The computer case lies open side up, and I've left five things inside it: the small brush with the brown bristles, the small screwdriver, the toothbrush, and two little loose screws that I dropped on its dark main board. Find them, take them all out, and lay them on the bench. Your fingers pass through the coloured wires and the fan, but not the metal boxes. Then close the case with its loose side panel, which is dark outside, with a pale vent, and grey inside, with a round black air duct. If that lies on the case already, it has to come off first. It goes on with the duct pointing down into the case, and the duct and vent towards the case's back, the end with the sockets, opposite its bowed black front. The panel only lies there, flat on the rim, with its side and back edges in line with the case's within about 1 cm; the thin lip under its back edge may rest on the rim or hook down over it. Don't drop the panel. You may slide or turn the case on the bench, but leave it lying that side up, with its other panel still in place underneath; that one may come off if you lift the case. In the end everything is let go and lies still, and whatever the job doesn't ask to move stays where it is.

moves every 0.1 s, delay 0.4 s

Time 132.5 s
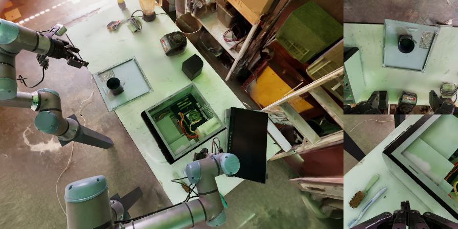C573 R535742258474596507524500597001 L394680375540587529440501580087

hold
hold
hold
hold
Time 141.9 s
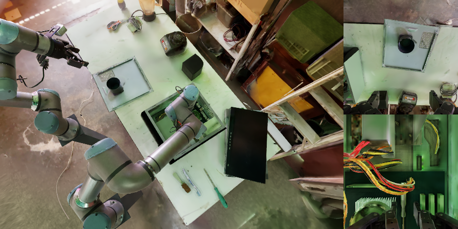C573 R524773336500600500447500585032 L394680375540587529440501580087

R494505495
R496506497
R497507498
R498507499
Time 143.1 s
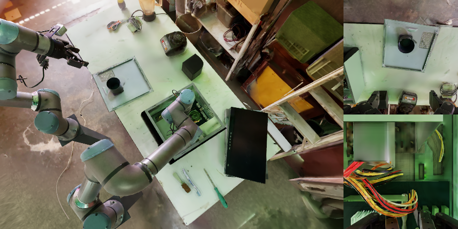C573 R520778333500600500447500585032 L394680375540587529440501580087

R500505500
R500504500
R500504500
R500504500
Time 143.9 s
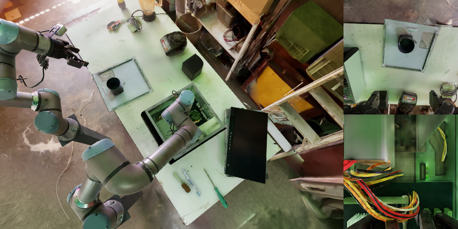C573 R520780333500600500447500585032 L394680375540587529440501580087

R500505500
R501504500
R501503500
hold
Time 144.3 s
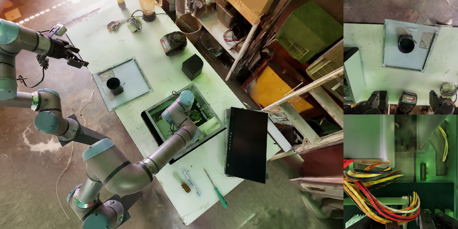C573 R520781333500600500447500585032 L394680375540587529440501580087

hold
hold
hold
hold
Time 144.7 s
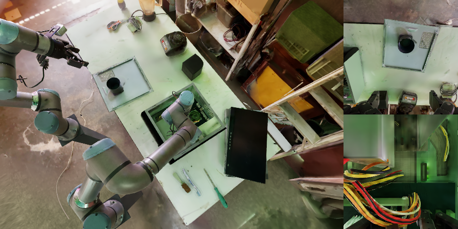C573 R520782333500600500447500585032 L394680375540587529440501580087

R500499500500501499468
R500499500500501499468
R500499500500500500468
hold
R499499500500500500478
R499499500500500500490
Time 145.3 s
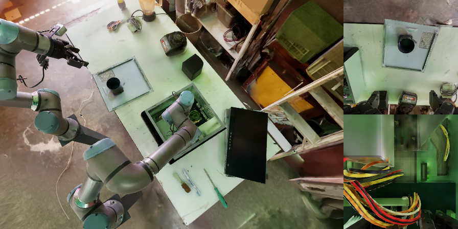C573 R520782333500600500448500585032 L394680375540587529440501580087

R500499500500500500490
R500499501500500500490
R500499500
hold
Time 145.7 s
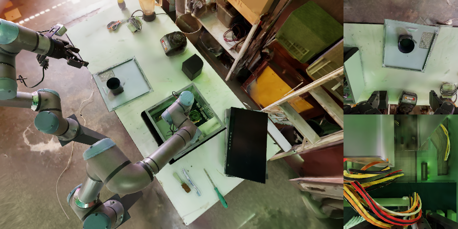C573 R520782333500600500448500585011 L394680375540587529440501580087

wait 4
R506476494
R514423478
R518372459500499500490
R516384462
R512388460
R506424471
R503452480
R502473488
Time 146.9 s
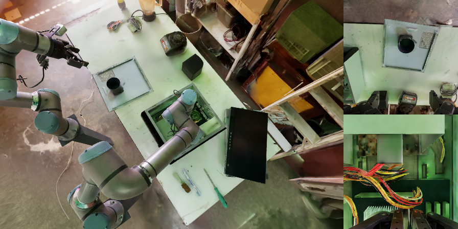C573 R523763328500600500448500585011 L394680375540587529440501580087

R501487494
R501494497
R501498498
hold
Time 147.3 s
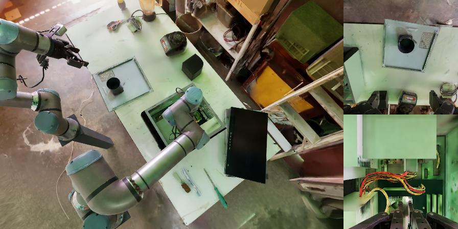C573 R525745322500600500447500585011 L394680375540587529440501580087

hold
hold
hold
hold
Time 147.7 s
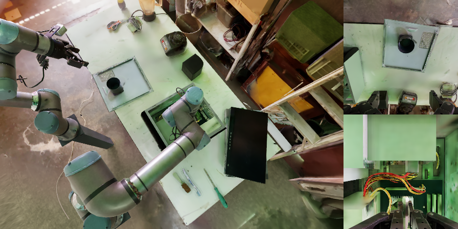C573 R525744321500600500447500585011 L394680375540587529440501580087

R507498486
R523491449
R540482398501501500490
R537483405
R540479368501502500490
R528485398
R524484374
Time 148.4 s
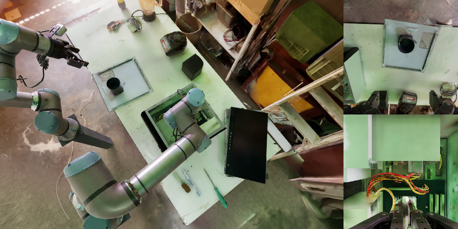C573 R528743314500600500447500585011 L394680375540587529440501580087

R516485369501502500490
R510489394
R504492412
R501496444
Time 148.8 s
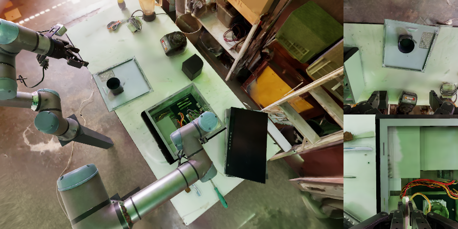C573 R538738286500600501448499586011 L394680375540587529440501580087

R499498466
R499499482
R499500492
R500500496
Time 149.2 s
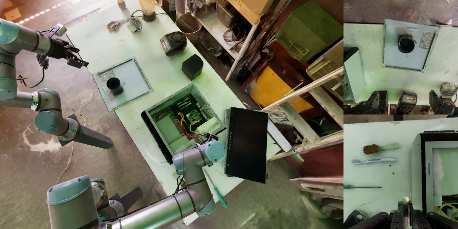C573 R541735260500600502449499586011 L394680375540587529440501580087

hold
hold
hold
hold
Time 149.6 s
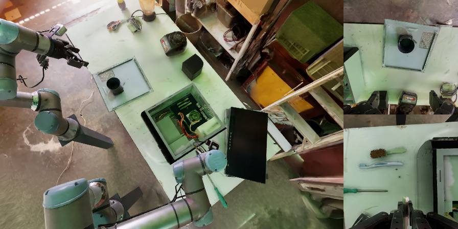C573 R540735256500600502449499586011 L394680375540587529440501580087

hold
R503512501
R509542501500499500490
R514584500499498500490
R514623498499496500490
R511607497499497500490
R504620494499496500490
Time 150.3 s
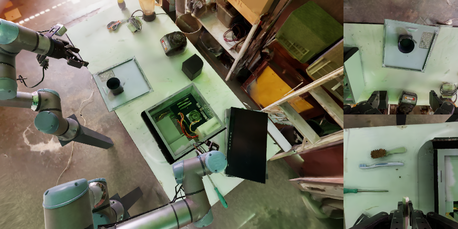C573 R541736256501600502449499586011 L394680375540587529440501580087

R497615492499496500490
R493601491499497500490
R493573493
R494546495
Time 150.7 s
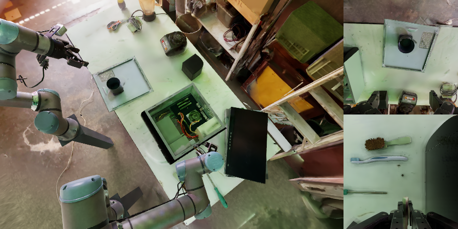C573 R544761256501600502447499585011 L394680375540587529440501580087

R495526496
R497518498
R497518498
R497515498
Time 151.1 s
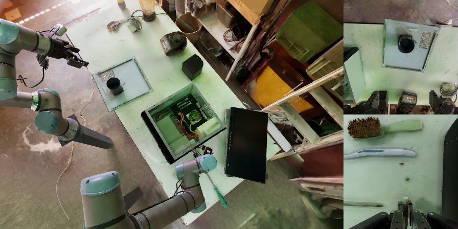C573 R544782254501600501445500584011 L394680375540587529440501580087

R498509499
R499505500
hold
hold
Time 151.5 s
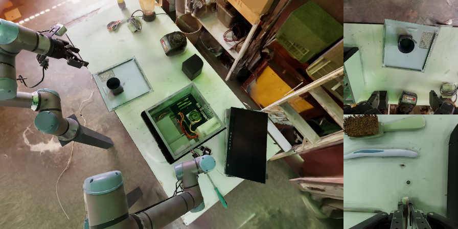C573 R543785254501600501445500584011 L394680375540587529440501580087

R500498501
R500497501
R500497501
R500497501
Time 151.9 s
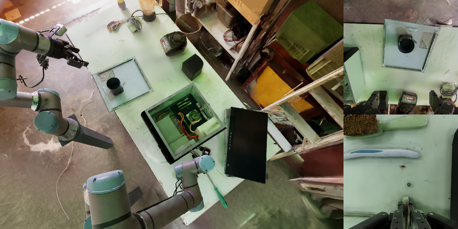C573 R543787253501600501445500584011 L394680375540587529440501580087

R501497501
R501497501
R501498501
hold
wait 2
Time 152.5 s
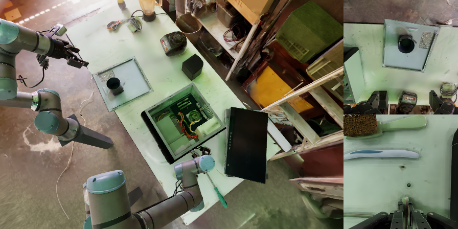C573 R543787253500600500445500584011 L394680375540587529440501580087

hold
R500500500500500500518
R500500500500500500518
R500500500500500500518
R500500500500500500518
R500500500500500500513
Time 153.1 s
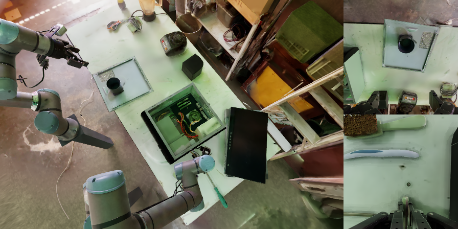C573 R543787254501600501445500584011 L394680375540587529440501580087

hold
hold
R503490502
R510464509
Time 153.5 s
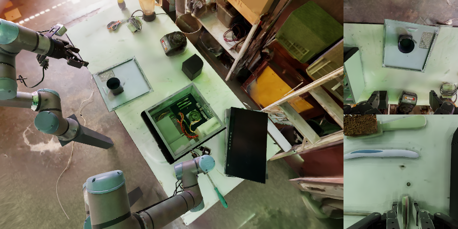C573 R543787254501600501445500584029 L394680375540587529440501580087

R517427518501500499500
R520389526502500498500
R516403522
R510386522
R503386520502501498500
R498398516
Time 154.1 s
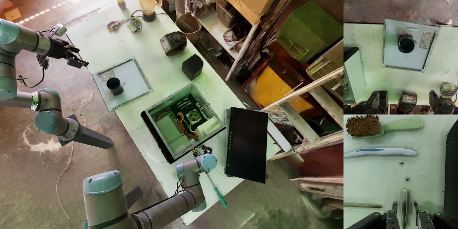C573 R546776257501600501445500583028 L394680375540587529440501580087

R497425511
R497453506
R498475503
R499488501
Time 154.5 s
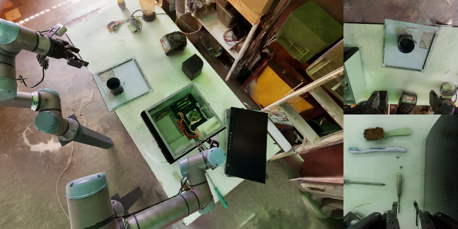C573 R548749262503600503445499584028 L394680375540587529440501580087

R500495500
hold
hold
R500502499
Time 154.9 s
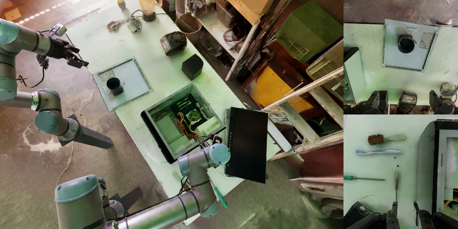C573 R547737264504600504445499584028 L394680375540587529440501580087

R500502499
R500502499
R500502499
R500502499
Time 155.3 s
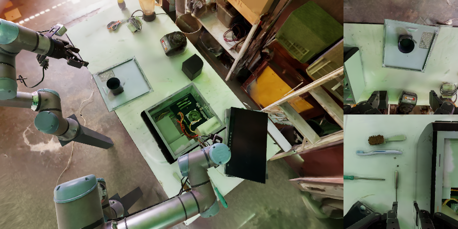C573 R547736264504600504446499584028 L394680375540587529440501580087

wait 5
R500500517500499499500
R497502559500498497500
R488504615500497494500
R489504607500497494500
R474507642501496493500
R477506610501497495500
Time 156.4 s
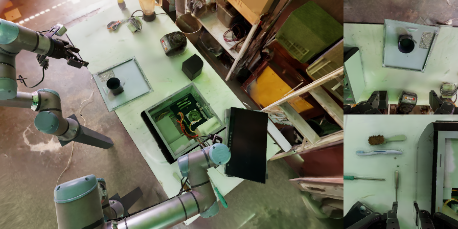C573 R547737265504600503445499584028 L394680375540587529440501580087

R465508625502497494500
R463507611502497495500
R470506584502498496500
R478504556502498497500
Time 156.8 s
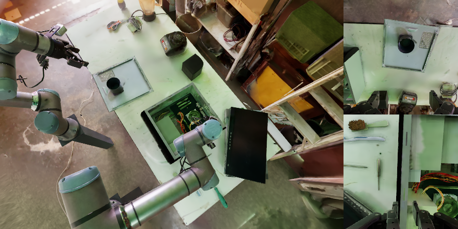C573 R544738294509600504443502582028 L394680375540587529440501580087

R487502531
R493501516
R497500508
R499500505
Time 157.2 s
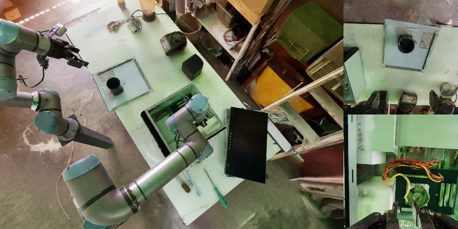C573 R536740318513599505441503581028 L394680375540587529440501580087

R500499503
hold
hold
hold
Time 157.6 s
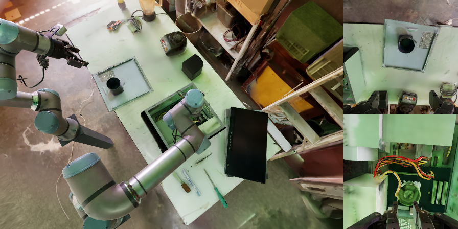C573 R534740322513599506441503580028 L394680375540587529440501580087

hold
hold
hold
R499510506
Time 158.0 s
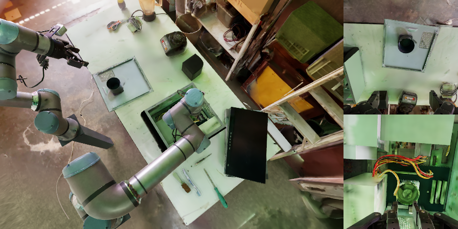C573 R534740322513599506441503580028 L394680375540587529440501580087

R496533525503501499500
R490563549506502499500
R481589569510503498500
R474601575511503498500
R477581559509502499500
R479565546507501499500
R485542528504501500500
R490525517
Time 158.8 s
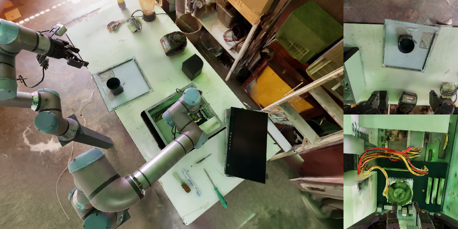C573 R532755334515598511442499582028 L394680375540587529440501580087

R494514509
R496507504
R498504502
R498502501
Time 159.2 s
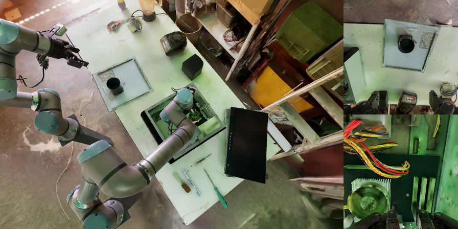C573 R528770344516597517443495582028 L394680375540587529440501580087

R498502501
hold
hold
hold
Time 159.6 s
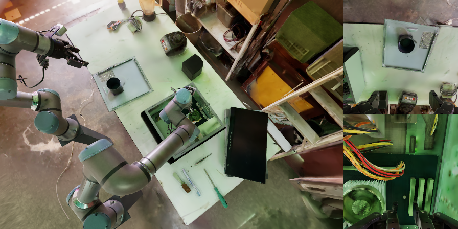C573 R527771345516597517443495582028 L394680375540587529440501580087

hold
hold
R501499500500500500487
R501499500500500500487
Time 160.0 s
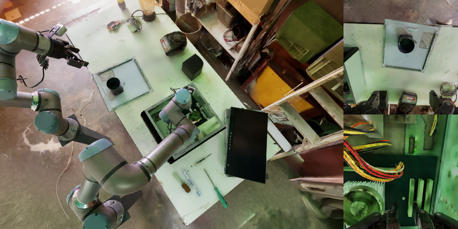C573 R527772346515597517443495582028 L394680375540587529440501580087

R501499500500500500487
hold
R501499500500500500495
hold
hold
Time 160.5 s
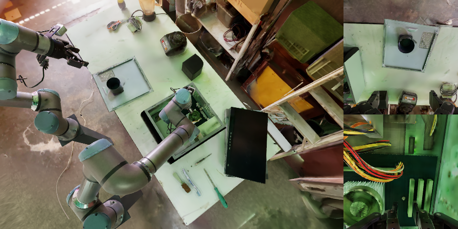C573 R526772346515597517443495582020 L394680375540587529440501580087

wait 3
R501511501
R504530503
R505540504
R505535503
R503526502
R501516501
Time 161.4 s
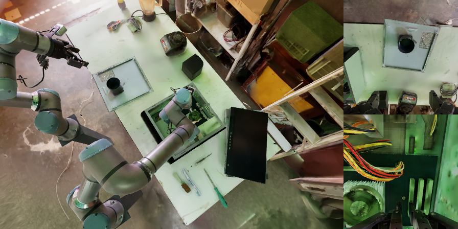C573 R527773346515597517443495582015 L394680375540587529440501580087

R500509500
R499504500
hold
hold
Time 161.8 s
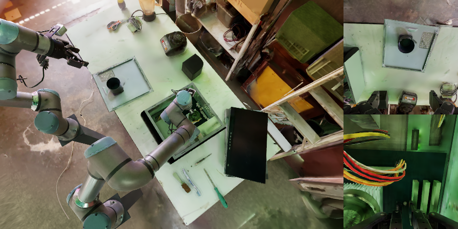C573 R528781347516597517443495582015 L394680375540587529440501580087

R499497500
R500497500
R500497500
R500497500
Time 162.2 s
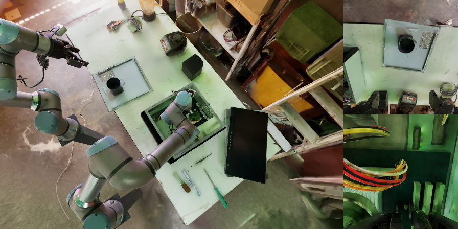C573 R528782347515597517443495582015 L394680375540587529440501580087

R500497500
R500497500
hold
hold
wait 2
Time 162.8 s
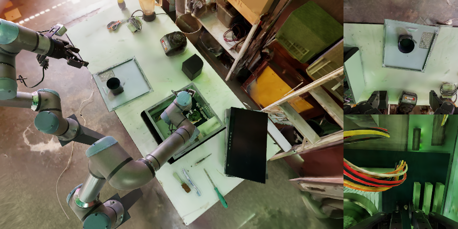C573 R528782346515597517443495582015 L394680375540587529440501580087

hold
R500501500500500500485
R500501500500500500485
R500501500500500500485
hold
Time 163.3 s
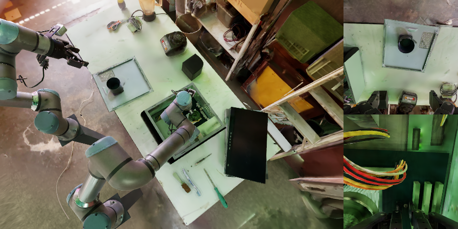C573 R528781346515597517443495582015 L394680375540587529440501580087

R500501500500500500493
hold
hold
hold
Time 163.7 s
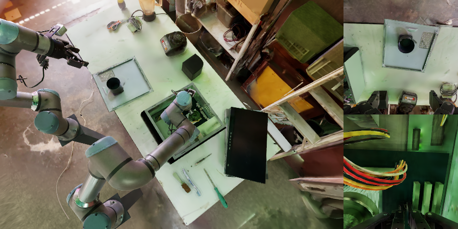C573 R528781346516597517443495582001 L394680375540587529440501580087

R502495495
R508479480501499500499
R515455457
R521426430502498498499
R521403403502497498499
R516419417502498498499
R510411400502497497499
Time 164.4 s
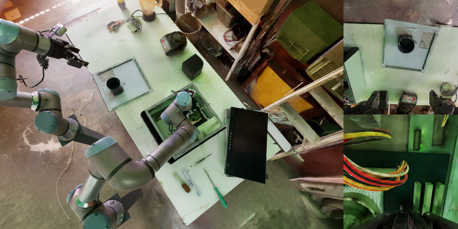C573 R529779344515597517443494582001 L394680375540587529440501580087

R500408387502497497499
R497427407501498497499
R487424395501497497499
R477428391501497496499
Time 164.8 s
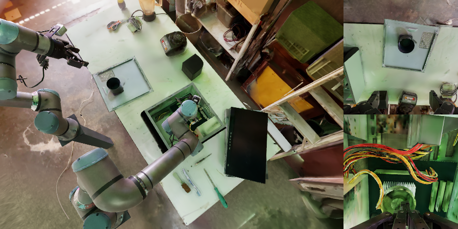C573 R534759324516597519441494581001 L394680375540587529440501580087

R479445413501498497499
R471448411502498497499
R467456417501498497499
R465463423501498497499
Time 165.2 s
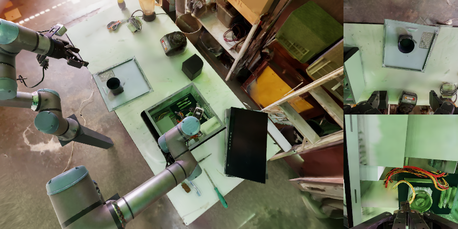C573 R533740299518596521439495579001 L394680375540587529440501580087

R470472439501498497499
R478482459
R486489476
R493494487
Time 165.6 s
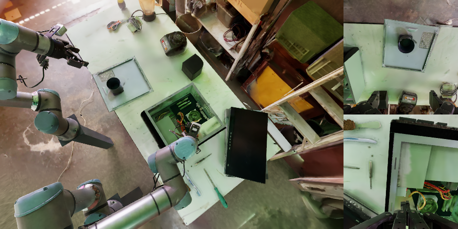C573 R526728278521595522438495578001 L394680375540587529440501580087

R496497493
R498498496
R499498498
hold
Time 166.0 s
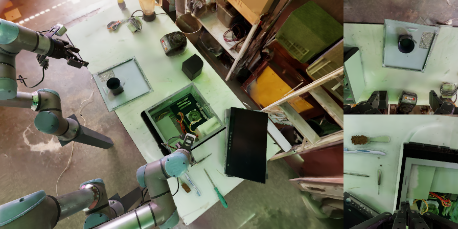C573 R522723268522595523437496577001 L394680375540587529440501580087

hold
hold
hold
hold
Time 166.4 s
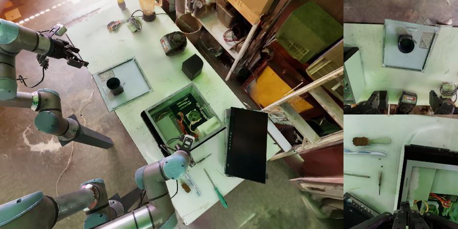C573 R521723267522595523437496577001 L394680375540587529440501580087

R506509498
R520532489499501501499
R538567476498502502499
R551605459497504504499
R543592463498503504499
R543613450498504504499
R537624441498504505499
R527602451498503504499
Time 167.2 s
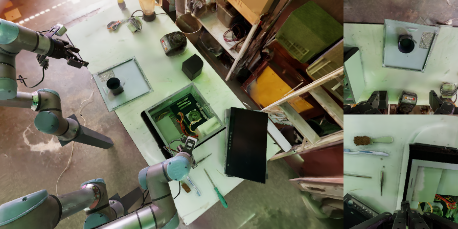C573 R527732264522595522438496578001 L394680375540587529440501580087

R520607445498503504499
R511598448498503504499
R506583455499502503499
R502559467499502503499
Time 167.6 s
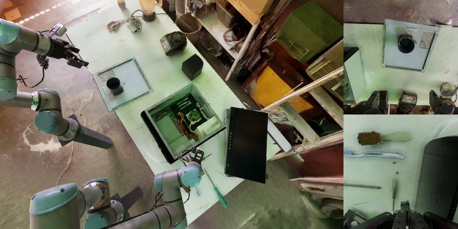C573 R538759252519596519440495580001 L394680375540587529440501580087

R500537480
R499520489
R499511495
R499506498
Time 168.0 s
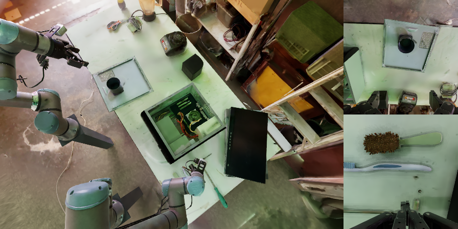C573 R541781240516597518442495581001 L394680375540587529440501580087

R499504499
R499502499
hold
hold
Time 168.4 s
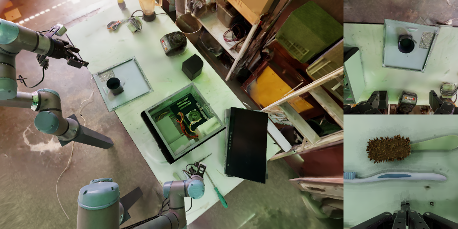C573 R541785238515597517443494582001 L394680375540587529440501580087

hold
hold
hold
R500499500500500499540
